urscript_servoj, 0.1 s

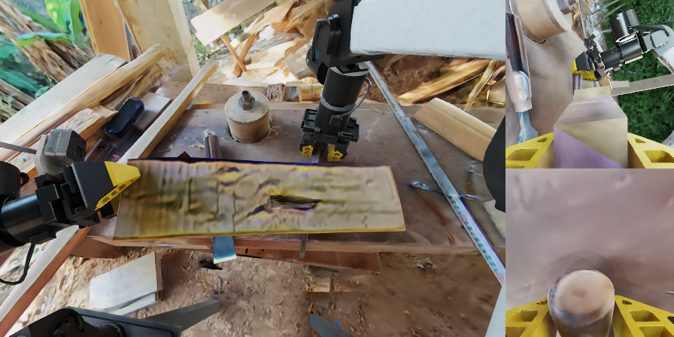R joints 18 131 103 -71 -3 28, 380 -99 21, -16 1 -99, -19 -98 2, 33. L joints 38 72 29 -46 80 16, 227 200 146, 61 -77 -17, -12 -31 94, 40. Camera 117 -6 404, 48 11 -87, 12 -99 -6
servoj([0.3058, 2.2887, 1.7970, -1.2348, -0.0543, 0.4914]) # right
rq_move(164) # right
servoj([0.6653, 1.2579, 0.5038, -0.8074, 1.4003, 0.2849]) # left
rq_move(146) # left

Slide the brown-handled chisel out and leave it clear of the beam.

servoj([0.2428, 2.3592, 1.9354, -1.2884, -0.0877, 0.6594]) # right
rq_move(255) # right
servoj([0.6614, 1.2579, 0.4939, -0.7976, 1.4187, 0.2611]) # left
rq_move(254) # left
